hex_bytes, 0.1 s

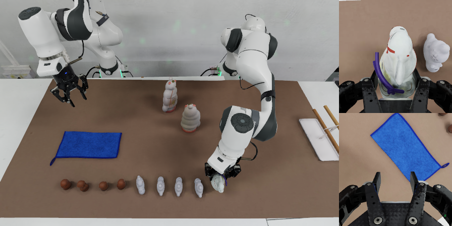R -373 623 520, 14 97 -20, -66 -6 -75, 54. L 219 816 262, -3 98 -18, -100 -2 4, 58. Camera 875, 1 80 60, 100 -2 0

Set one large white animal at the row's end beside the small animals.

7F58007F77FE7FE8166277F8800837800800800CDB
